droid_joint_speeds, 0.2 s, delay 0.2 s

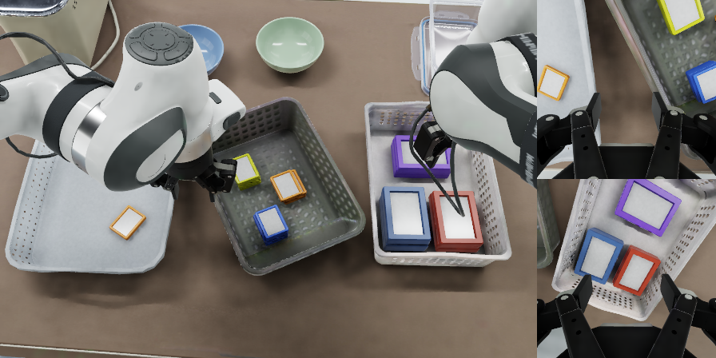R joints -1 -11 18 -129 5 118 -12, 453 -238 170, 0 -1 -100, 47 -88 0, 77. L joints -17 -11 -21 -138 -3 127 -32, 389 151 105, 1 3 -100, -1 -100 -3, 56. Camera 11 -2 858, 48 4 -88, 8 -100 -1

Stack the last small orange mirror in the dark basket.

[0.00, 0.00, 0.00, 0.00, 0.00, 0.00, 0.00, 0.12, 0.01, -0.16, 0.25, -0.21, 0.06, 0.03, 0.68, 0.35]
